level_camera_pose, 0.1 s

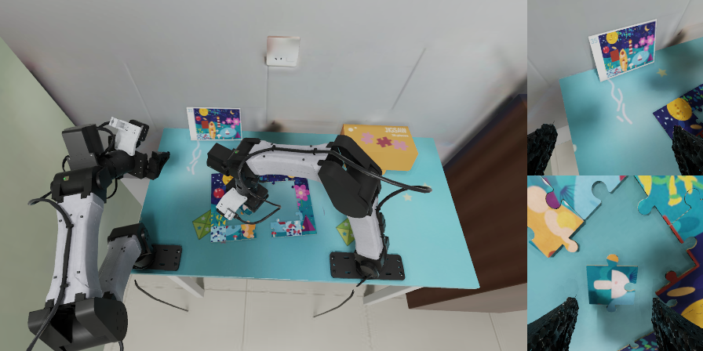R -42 790 365, -2 100 2, -78 -3 62, 61. L -290 628 438, 36 57 74, 90 -1 -43, 94. Camera 826, 1 87 50, 100 -1 0
R490698341498600502422497562061 L428657359536557574590499457094

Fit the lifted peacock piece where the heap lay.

R489701341498600502423498564062
